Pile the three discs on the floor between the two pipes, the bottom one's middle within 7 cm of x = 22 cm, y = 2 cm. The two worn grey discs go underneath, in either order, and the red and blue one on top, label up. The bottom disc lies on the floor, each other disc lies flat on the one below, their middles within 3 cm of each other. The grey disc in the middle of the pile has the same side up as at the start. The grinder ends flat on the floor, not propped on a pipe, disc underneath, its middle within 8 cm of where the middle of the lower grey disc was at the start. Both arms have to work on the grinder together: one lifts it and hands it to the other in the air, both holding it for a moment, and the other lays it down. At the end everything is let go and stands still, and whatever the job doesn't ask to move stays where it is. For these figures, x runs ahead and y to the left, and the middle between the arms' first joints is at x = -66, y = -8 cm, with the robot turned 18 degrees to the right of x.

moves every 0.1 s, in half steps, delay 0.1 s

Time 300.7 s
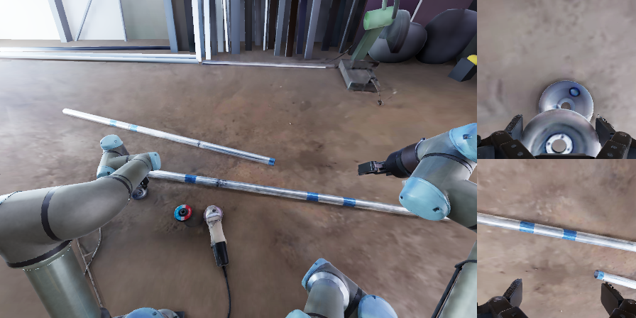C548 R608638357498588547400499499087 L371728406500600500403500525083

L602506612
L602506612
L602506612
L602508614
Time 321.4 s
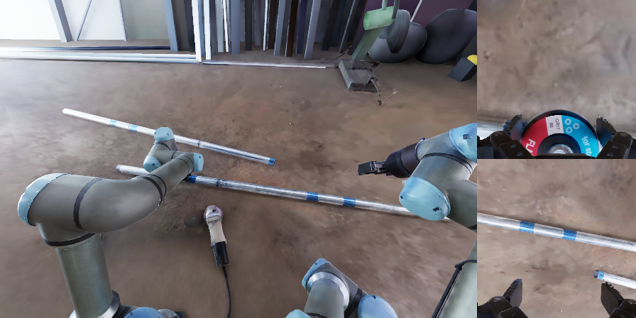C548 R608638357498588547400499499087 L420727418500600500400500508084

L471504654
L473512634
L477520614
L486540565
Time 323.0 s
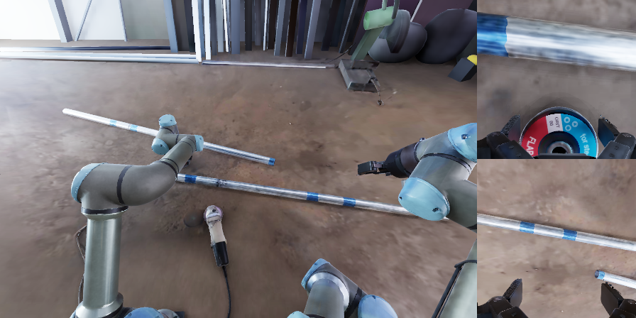C548 R607638358500588547400499501087 L413737450500600499400500507087

R412542500493552507500 L499392490504500500500
R385552501491566507500 L496372459510498499500
R422536501493546505500 L495416465508498499500
R417540502493550505500 L495420445510498501500
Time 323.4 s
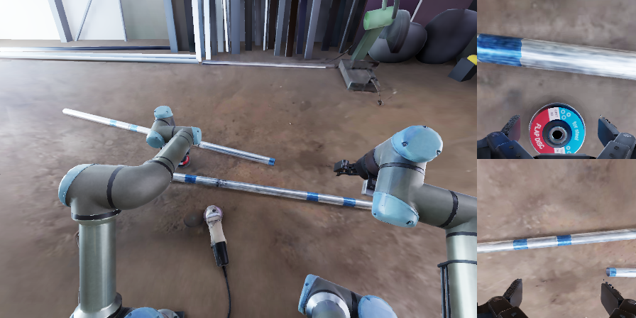C548 R592645357510590542405496532087 L413721446500600502400500507087

R452524501496532504500 L497452472506498501500
R411540502491552505500 L493440427514496501500
R403542501491560507500 L491450407520494500500
R361562501489580509500 L487436364526492500500
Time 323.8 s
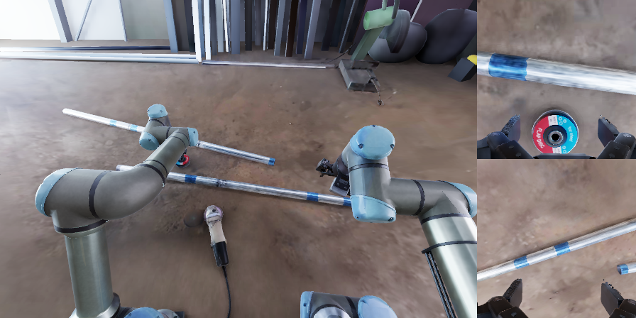C548 R579651357518592534418495557087 L412712437500600508400500505087

R365562501489580509500 L487434366526492500500
R365560501489580509500 L487438364526492502500
R367560501489580509500 L487440364526492502500
R365560501491580509500 L489440364526492500500
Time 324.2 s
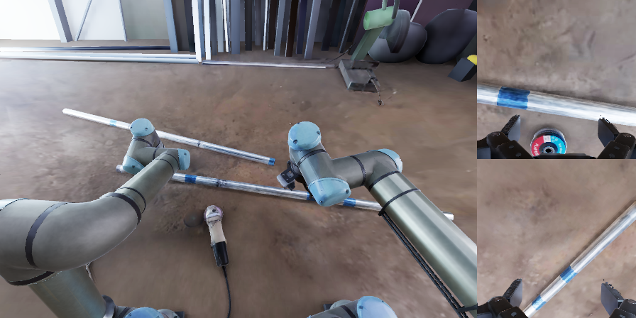C548 R555662357525595516456496590087 L409701412498597523400498500087

R363560501495580510500 L487440364526492500500
R363560501501580512500 L487440366526492500500
R363562501503580512500 L487440366526492502500
R363562501507580513500 L487440364526492500500
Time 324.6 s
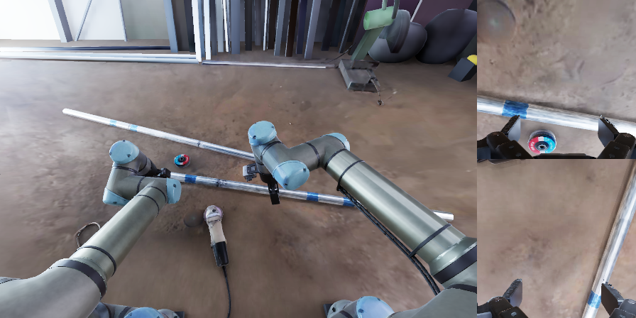C548 R530673358523597502505497600087 L407691388496592538400498495087

R363560503507580513500 L487440364526492500500
R363560503507578511500 L487442364526492500500
R363560503507578513500 L487442364526492500500
R361562503507580513500 L488446372524494502500
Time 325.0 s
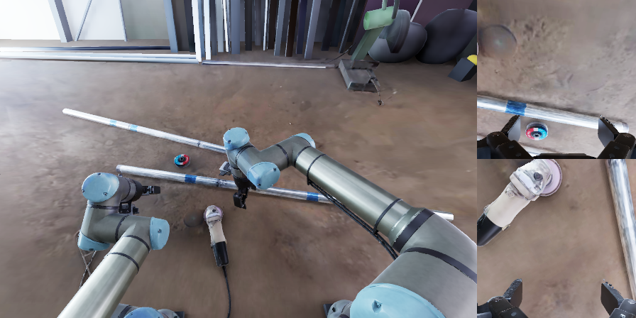C548 R506684358515599496552495585087 L404681363494585552401499489087

R363562503509580513500 L487450382522494500500
R365566503507578511500 L492464417516496502500
R367570501507576511500 L494476441512496499500
R398584500505560509500 L498490476
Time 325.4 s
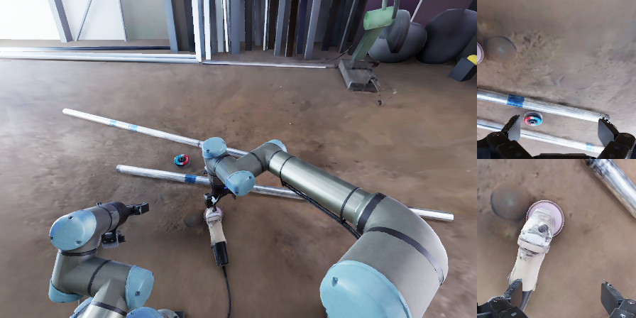C548 R482695359505600496587497550087 L402673344491578562401500486087

R428596499503542506500 L499494488
R468584499502518502500
R486562497500508502500
R500528498
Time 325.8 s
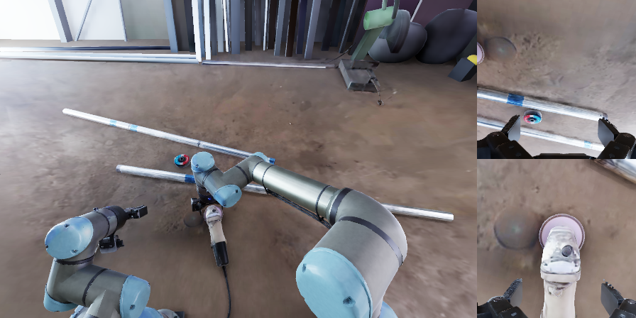C548 R470709359501600498596500527087 L402672342491577563401500485087

R500514498
hold
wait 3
R502514500
R502528500
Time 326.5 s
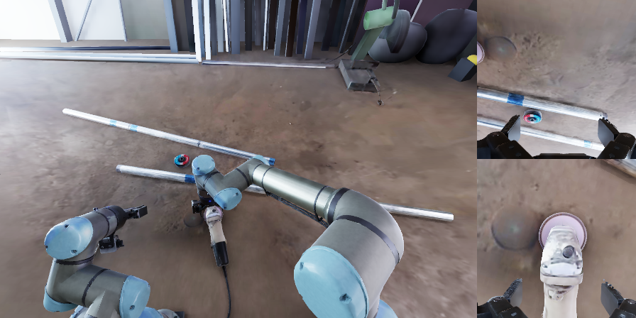C548 R469713359500600498596500527087 L402672342491577563401500485087

R504554500
R506570501
R506578499
R504574498
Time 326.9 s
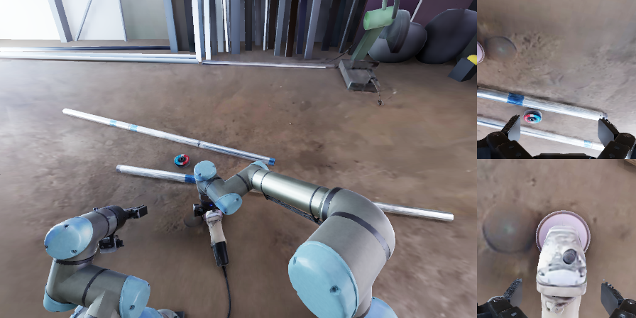C548 R470722359500600498596500527087 L402672342491577563401500485087

R500560498
R500548498
R500526498
R502514498
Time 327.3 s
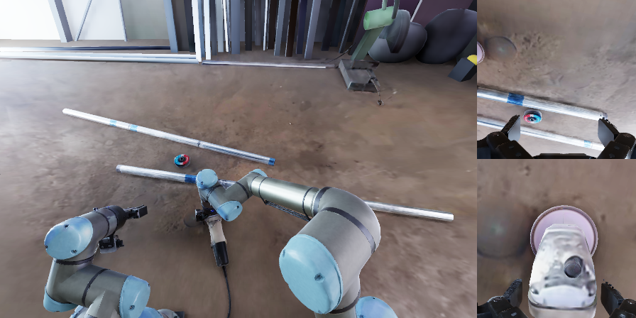C548 R470732359500600498596500527087 L402672342491577563401500485087

R500502498500502498460
R500500498500502498460
R500500500500502500460
R500498500500500500460
